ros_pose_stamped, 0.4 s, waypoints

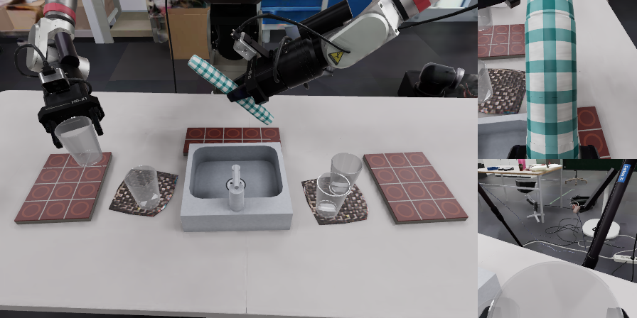R 325 -302 188, 86 46 -20, 46 -88 -6, 66. L 194 12 216, -11 -86 -51, -99 9 6, 32. Camera 811 32 600, -72 -1 -69, -2 100 0
right_pose: {position: {x: 0.3247, y: -0.3016, z: 0.1879}, orientation: {x: -0.756, y: -0.168, z: -0.609, w: 0.172}}
right_gripper: {position: 0.0663}
left_pose: {position: {x: 0.1937, y: 0.0123, z: 0.2156}, orientation: {x: 0.597, y: -0.630, z: 0.315, w: 0.384}}
left_gripper: {position: 0.0317}

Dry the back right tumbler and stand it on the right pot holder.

right_pose: {position: {x: 0.3243, y: -0.2884, z: 0.1988}, orientation: {x: -0.742, y: -0.204, z: -0.605, w: 0.204}}
right_gripper: {position: 0.0254}
left_pose: {position: {x: 0.2020, y: 0.0144, z: 0.2273}, orientation: {x: 0.577, y: -0.618, z: 0.340, w: 0.411}}
left_gripper: {position: 0.0000}
